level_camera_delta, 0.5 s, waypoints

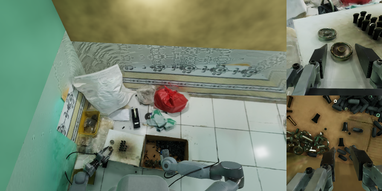R 146 1477 247, -3 97 23, 99 0 13, 25. L -264 1439 336, 56 32 77, 81 0 -59, 43. Camera 1568, 0 87 49, 100 0 0

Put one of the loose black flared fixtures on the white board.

R502539498498503499499 L493456490500500500502
